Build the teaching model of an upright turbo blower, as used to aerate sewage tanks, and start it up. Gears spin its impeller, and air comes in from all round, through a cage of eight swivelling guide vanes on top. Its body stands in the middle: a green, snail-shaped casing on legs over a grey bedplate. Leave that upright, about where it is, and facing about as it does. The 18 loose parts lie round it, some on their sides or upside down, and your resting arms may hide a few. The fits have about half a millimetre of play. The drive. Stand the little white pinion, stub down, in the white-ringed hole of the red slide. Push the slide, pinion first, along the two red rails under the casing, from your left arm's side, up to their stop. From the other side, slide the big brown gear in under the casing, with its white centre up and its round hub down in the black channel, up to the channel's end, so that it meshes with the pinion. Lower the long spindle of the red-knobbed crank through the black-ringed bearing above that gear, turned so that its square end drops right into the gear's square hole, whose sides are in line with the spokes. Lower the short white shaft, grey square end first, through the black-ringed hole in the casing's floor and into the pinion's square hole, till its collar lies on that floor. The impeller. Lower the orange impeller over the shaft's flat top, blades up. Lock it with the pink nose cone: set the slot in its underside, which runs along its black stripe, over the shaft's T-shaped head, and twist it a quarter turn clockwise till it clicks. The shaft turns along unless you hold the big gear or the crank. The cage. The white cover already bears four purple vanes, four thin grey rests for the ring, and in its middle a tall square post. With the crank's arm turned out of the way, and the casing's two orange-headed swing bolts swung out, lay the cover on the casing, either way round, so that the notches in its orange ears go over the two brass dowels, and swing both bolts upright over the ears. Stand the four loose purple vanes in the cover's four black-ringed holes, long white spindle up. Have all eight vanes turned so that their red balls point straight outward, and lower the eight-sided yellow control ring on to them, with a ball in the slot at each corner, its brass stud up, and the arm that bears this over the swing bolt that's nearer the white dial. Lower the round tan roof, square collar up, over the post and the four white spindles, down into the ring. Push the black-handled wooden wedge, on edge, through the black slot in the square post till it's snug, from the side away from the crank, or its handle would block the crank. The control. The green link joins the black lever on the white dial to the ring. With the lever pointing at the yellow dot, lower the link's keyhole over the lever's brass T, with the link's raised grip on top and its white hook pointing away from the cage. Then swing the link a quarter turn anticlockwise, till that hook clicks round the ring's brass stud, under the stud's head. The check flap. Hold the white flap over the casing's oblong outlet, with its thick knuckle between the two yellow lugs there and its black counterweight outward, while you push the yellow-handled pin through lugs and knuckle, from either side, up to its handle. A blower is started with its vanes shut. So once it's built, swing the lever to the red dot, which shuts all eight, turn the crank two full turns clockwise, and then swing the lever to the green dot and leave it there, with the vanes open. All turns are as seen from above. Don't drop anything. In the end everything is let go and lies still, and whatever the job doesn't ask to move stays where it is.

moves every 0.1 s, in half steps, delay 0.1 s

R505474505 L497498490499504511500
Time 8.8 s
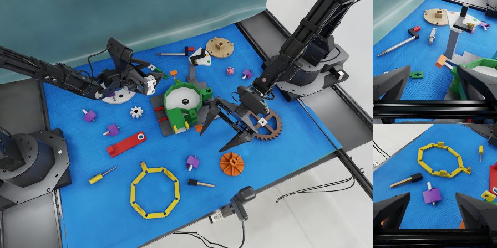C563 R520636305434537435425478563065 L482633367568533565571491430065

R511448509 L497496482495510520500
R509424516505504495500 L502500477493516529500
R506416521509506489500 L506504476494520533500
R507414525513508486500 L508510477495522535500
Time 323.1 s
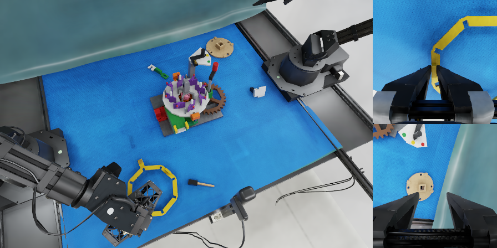C563 R547588396444582512442450564039 L471654263481596518565499576006

L505494496
L503496497
hold
hold
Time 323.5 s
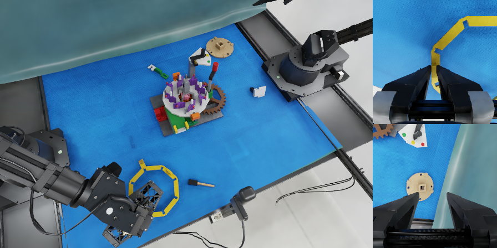C563 R547588396444582512442450564039 L472653262482597517565499576006

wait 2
L513478511500502500495
L527454524
L547434549498504499495
L561428570498504499495
L564428588499504498495
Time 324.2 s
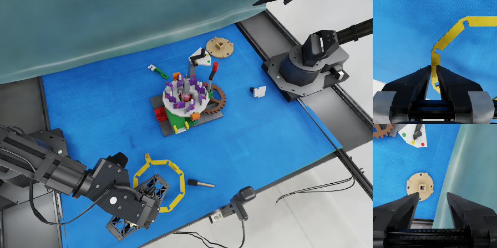C563 R547588396444582512442450564039 L477645267482597516567500574006

L561430595499504496495
L549440588
L539450581
L530456573502502499495
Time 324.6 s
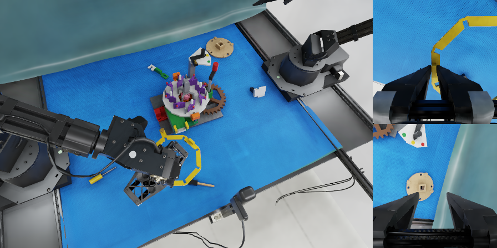C563 R547588396444582512442450564039 L487634282483597516569500572006

L526456574
L523458575
L521460577501502498495
L518462580
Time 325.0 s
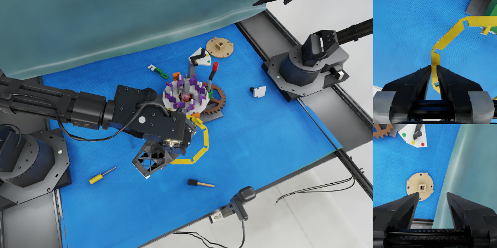C563 R547588396444582512442450564039 L491627294484597516571500571006

L514462581
L512462580502500499495
L506464583
L502466582504502501495
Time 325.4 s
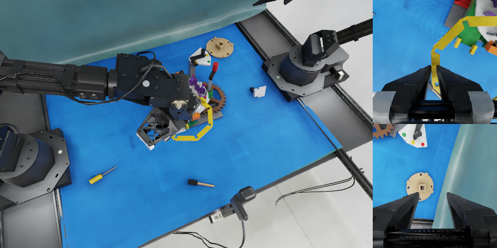C563 R547588396444582512442450564039 L493620307485598516572500570006

L500470585
L496472584
L492476585
L489482582503500503495
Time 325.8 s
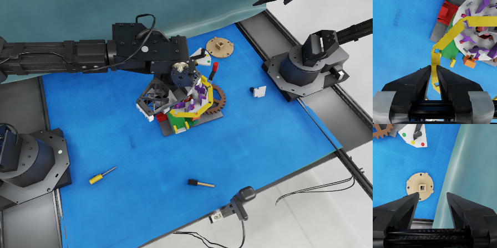C563 R547588396444582512442450564039 L493614321485597517573499569006

L496492555
L494504545
L495512543
L494514545
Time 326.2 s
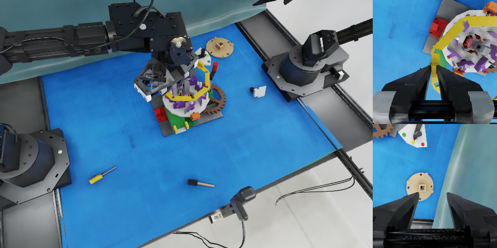C563 R547588396444582512442450564039 L491611330485597518573499569006

L494514537
L498520521
L501526510
L500530506
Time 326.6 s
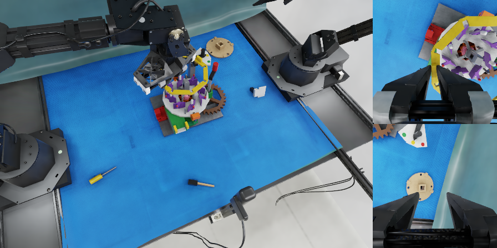C563 R547588396444582512442450564039 L490612335485597518572498569006

L497530505
L495530505
L497530505
L497530505
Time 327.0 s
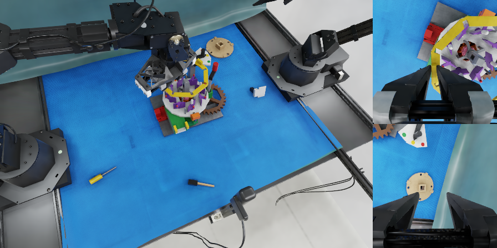C563 R547588396444582512442450564039 L491615335486597518573498568006

L497528505
L495522505
L495518505
L497514505
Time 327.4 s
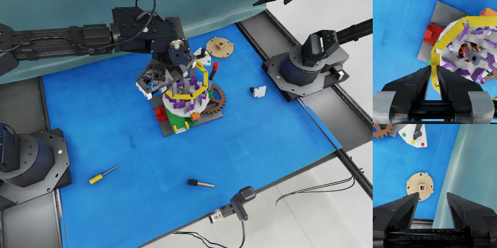C563 R547588396444582512442450564039 L491617335486597518573498568006

L497514505
L497514505
L497512505
L497510505
L497506503
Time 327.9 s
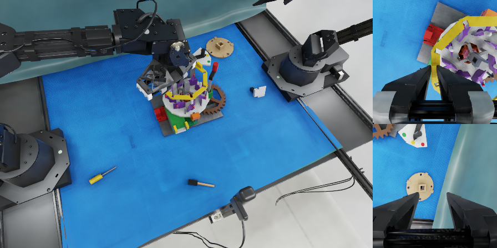C563 R547588396444582512442450564039 L490618335485597519573499568006

L499504502
hold
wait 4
L504512501
L507522502
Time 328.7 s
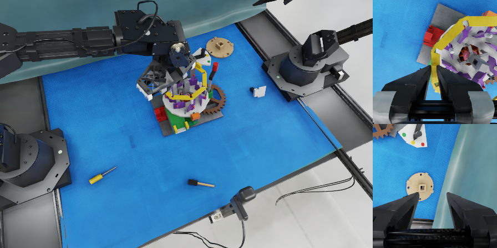C563 R547588396444582512442450564039 L490619336484597519573499569006

L509530504
L511532503
L509522504
L507518502
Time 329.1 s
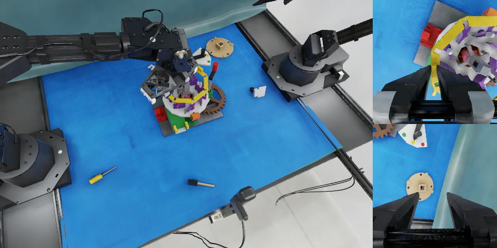C563 R547588396444582512442450564039 L492624336484597519573499569006

L505516503
L505516503
L503512503
L501512502
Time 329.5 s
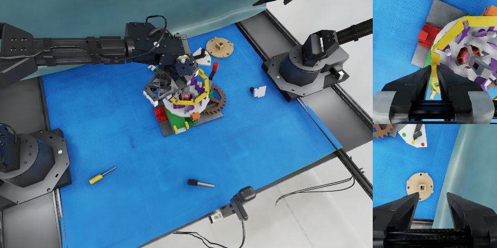C563 R547588396444582512442450564039 L493627336484597519573499569006

L502514499
L502516499
L502512499
L502508499
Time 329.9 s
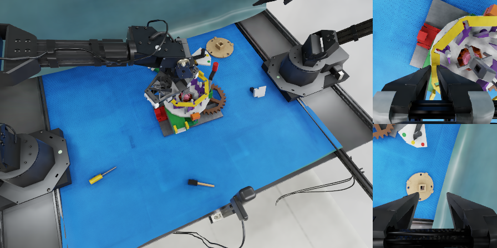C563 R547588396444582512442450564039 L493629337484597519573499569006

hold
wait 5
L500502500
L500504500
L500508500
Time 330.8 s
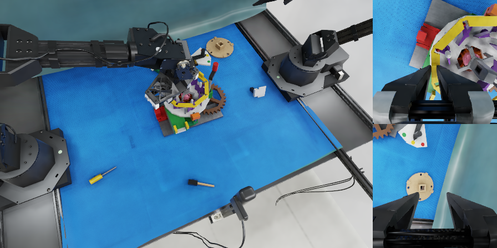C563 R547588396444582512442450564039 L493630337484597519573499569006

L502512499
L502514499
L499518498
L499512498
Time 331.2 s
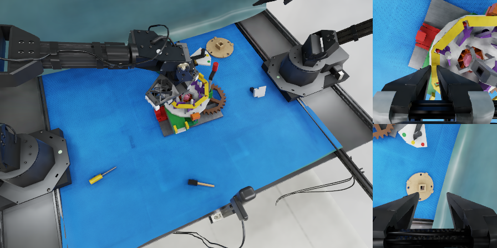C563 R547588396444582512442450564039 L493632337484597519573499569006

L499506498
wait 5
L500502500
L500500500
L500500500500500500526
L500500500502500499526
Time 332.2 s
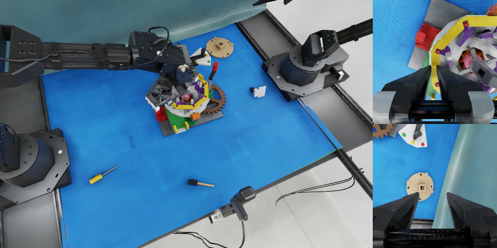C563 R547588396444582512442450564039 L493633337484597519573498569009

L500500500500500500519
hold
hold
L502496499
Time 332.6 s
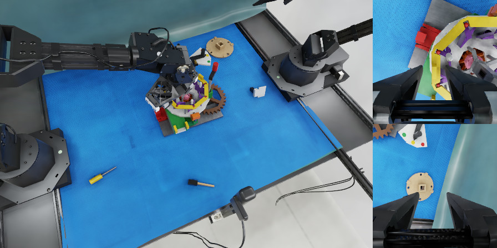C563 R547588396444582512442450564039 L493633337484597519573499569030

L502496499
L502496499
L502496499
L504496499
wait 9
R490504515497502490500 L503478497
R477510529497506482500 L508454492
R468528544497508474500 L503434487499506496500
R465544547497508474500 L497420482498514492500
R468550544498508476500 L493418483499516490500
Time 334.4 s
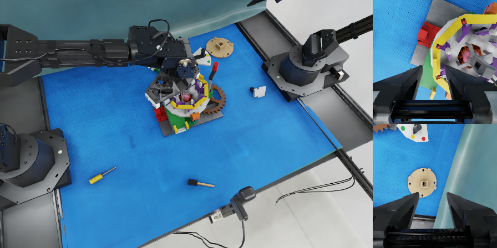C563 R543592400454588512438458566039 L493627336484597519574499568030

R472554543496508478500 L483418484498520486500
R475558544497506480500 L478420481498524484500
R477558546495506481500 L472426481498526484500
R483560542495506481505 L465436478498526484500
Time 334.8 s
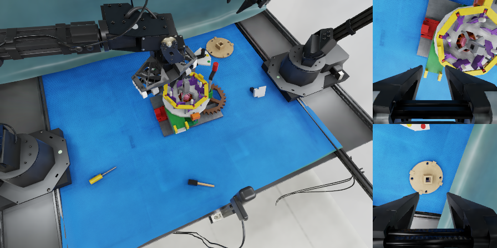C563 R538604407469594511435470570039 L491613332495598519581493558030

R486562541495506483505 L463442477498528484500
R488560539496506485500 L463448479500526485500
R494564537494506485500 L461454480500526485500
R498568538493506483500 L459458480500526485500
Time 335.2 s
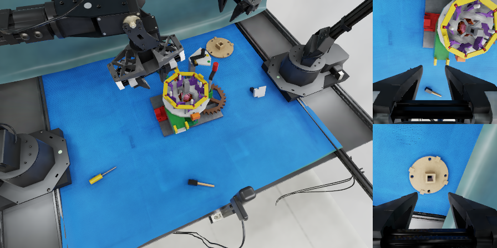C563 R536616414481598508435481573043 L485601328507598518589485543030

R501566535493504483500 L459460480501524487500
R505570532494504485500 L458466483503524487506
R508570529494504487500 L456470483505524486506
R511570526492504486500 L458474483505524486500
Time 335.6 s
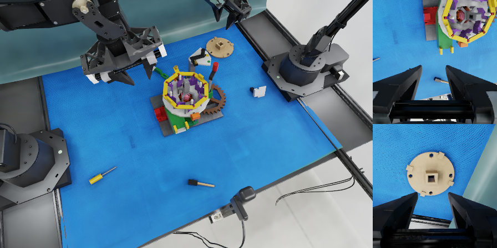C563 R535629419491599505435491576043 L479593324519597518593477528034

R518574520492504486500 L458480483505524486500
R521578517492504488500 L457484481505526486500
R520576513495502489500 L460486484507524488500
R517546508496502493500 L455488479508526485500
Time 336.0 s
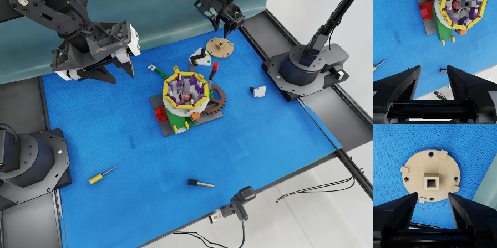C563 R536643423499600500437499578043 L471587320531593517593466512035

R513518503 L449492474512532482500
R511502501 L464500483507522488500
R510500499 L467508486508520490505
R510498499 L469514484508520492505
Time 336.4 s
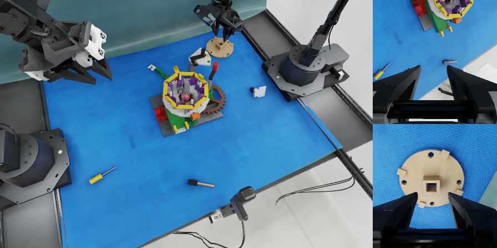C563 R537647424501600499438501578043 L463583315544588517590456494036

R506498500 L469512486509520489500
R504496501 L476522488508516492500
R502496499 L484528494507512494500
R500494500 L488532495505510496500
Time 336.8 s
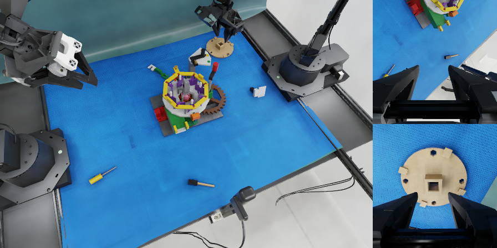C563 R538648424502600499438502578043 L457583312553583516585450481040

R500496500 L491530498504508499500
L493528498502506499500
L496526499502506499500
L496526499504506499500
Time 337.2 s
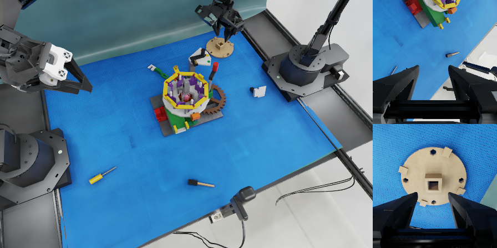C563 R538647424501600499438501578043 L454586310557581516582448475040

L496526501504506501500
L501522502
L503520503
L505516503
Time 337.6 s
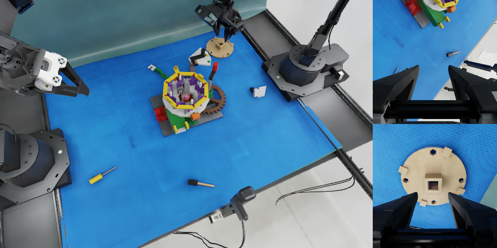C563 R538647424501600499438501578043 L453587309559579517580447472040

L505516503
L507516504
L507516504
L505516503
L505510503
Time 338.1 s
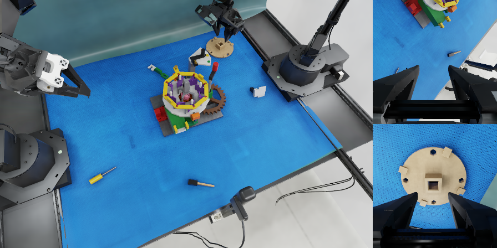C563 R538647424501600499438501578043 L453588310558580516580447472040

L502506501
hold
hold
hold
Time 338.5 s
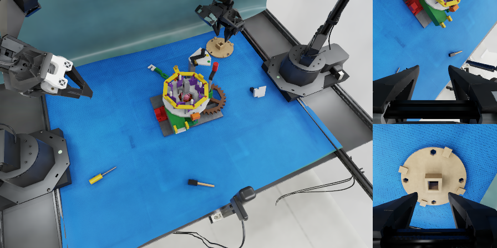C563 R538647424501600499438501578043 L453589310557580516581448472040

R501524502
R501546502
R501542502
R502542499
R502544499
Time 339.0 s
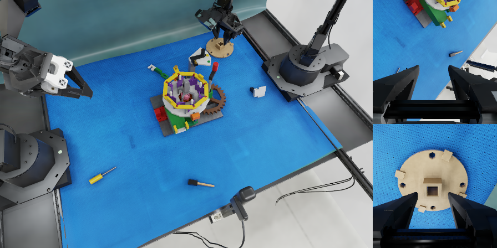C563 R538652424500600500437501578043 L453589310557580516581448472040

R502536499
R502526499
R502518499
R504516499
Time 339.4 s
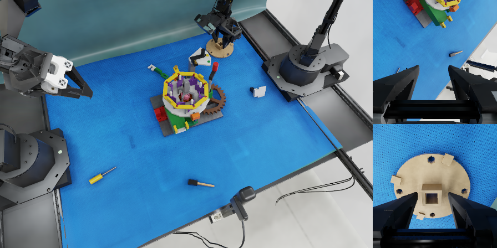C563 R538656424500600500438500578043 L453589310557580516581448472040

R504512499
R502508499
R504508499
R504508499
R502506499
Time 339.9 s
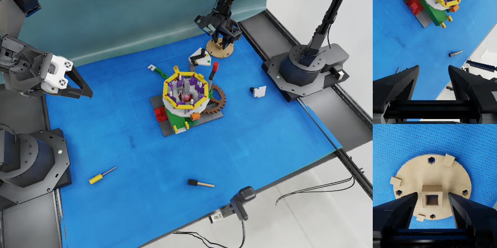C563 R538657424501600499438501578043 L453589310557580516581448472040

R502506499500500500460
R501502502500500500460
R501500502500500500470
R500500500500498500473
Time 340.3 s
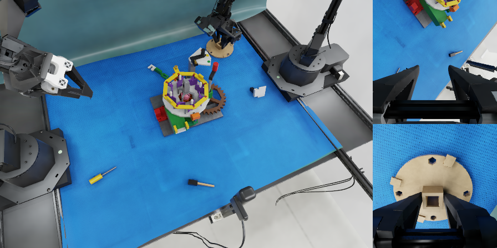C563 R538658424501600499437501578027 L453589310557580516581448472040

R500500500500500500473
R500500500500500500473
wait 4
R500488500
R500476500
R498464501
R495456504
R489462507504500505490
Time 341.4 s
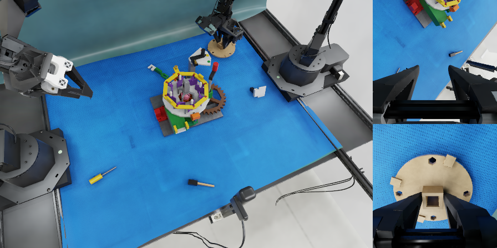C563 R540656423503600498437504578028 L453589310557580516581448472040

R486472508504500505490
R488480508504500505490
R486480508504500507490
R486482508504500507490
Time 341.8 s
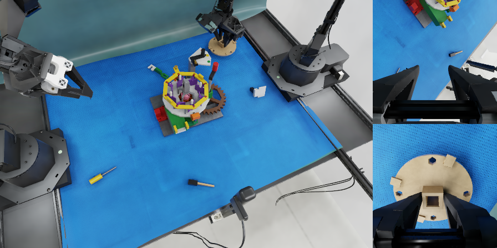C563 R540654423504600497437504578028 L453589310557580516581448472040

R488482508504500505490
R489486507
R493492504
R497496503
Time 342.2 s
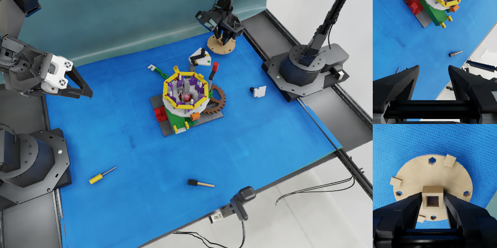C563 R539652424501600499437502578028 L453589310557580516581448472040

hold
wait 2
R486464502500498500490
R476428502500494500490
R459398493500486500490
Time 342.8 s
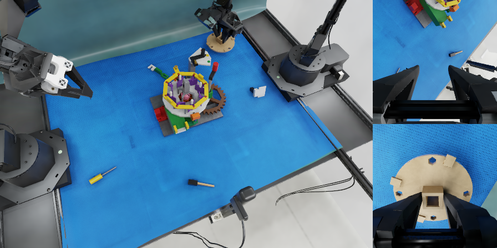C563 R537648424501600499437501578028 L453589310557580516581448472040

R447388481500478500490
R437390459500470500490
R431394446500464500490
R431404432500458500490
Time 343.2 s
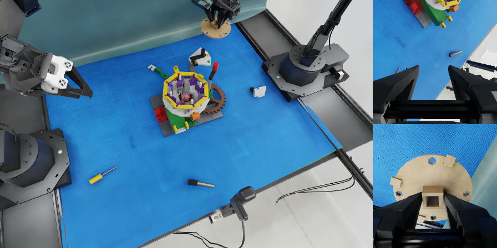C563 R529630421501600499428501570028 L453589310557580516581448472040

R431410422500454500490
R439430421500458500490
R448448425500462500490
R456462431499466498490
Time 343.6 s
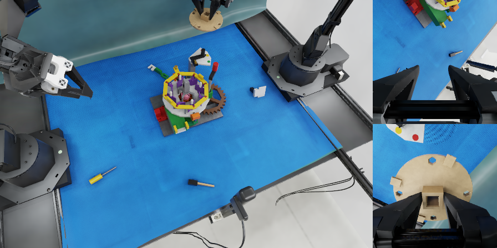C563 R518614409500600500413500550028 L453589310557580516581448472040

R460468428499466498490
R461474426499466496490
R463478427499468496490
R467484424499466496490
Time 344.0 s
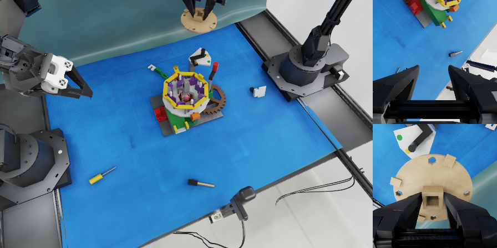C563 R511607397500600500405500533028 L453589310557580516581448472040

R470484419499466498490
R472486421499468498490
R475490416499466498490
R477494415501466498490
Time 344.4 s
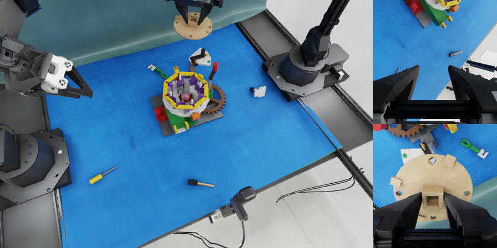C563 R506603384500600500401500514028 L453589310557580516581448472040

R479496417501466498490
R482502414499466498490
R486506411499466498490
R488508412499468498490
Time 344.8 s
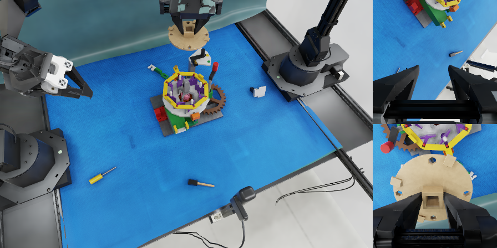C563 R504601370500600501400500495028 L453589310557580516581448472040

R492514409499468498490
R494522410499466498490
R497526412501468498490
R498520440499478498490
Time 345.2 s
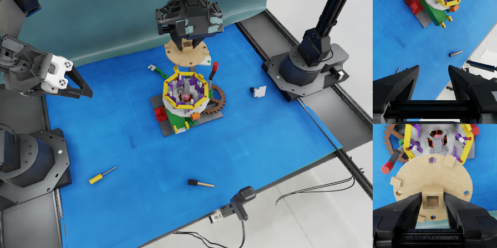C563 R503603356500600501403500477028 L453589310557580516581448472040

R500526454499484498490
R501536465499488498490
R503544466501488498490
R507542467501488496490
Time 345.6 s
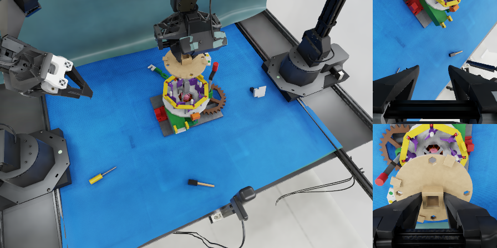C563 R502606349499600501405499468028 L453589310557580516581448472040

R508540477501492496490
R507540488501496496490
R506538492
R506534492
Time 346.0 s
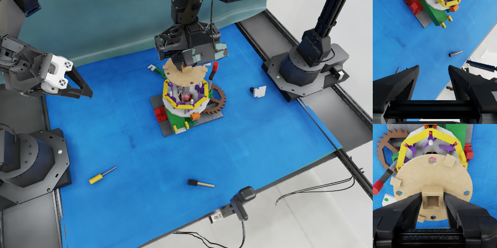C563 R502610346498600501406499466028 L453589310557580516581448472040

R506532492501496496490
R509534493500496494490
R509534493500498494490
R509530493
